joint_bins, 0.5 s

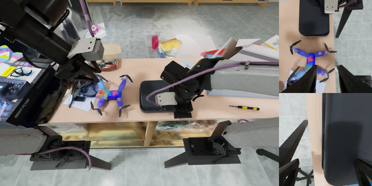R joints 45 74 43 -55 6 -46, 160 -175 81, 14 -2 -99, 99 3 14, 85. L joints -30 70 81 -80 29 56, 166 122 286, 2 -58 -82, -100 1 -4, 32. Camera -87 -1 558, 56 -2 -83, -3 -100 1

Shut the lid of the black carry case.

112 111 183 57 127 112 242 128 128 128 128 128 128 95
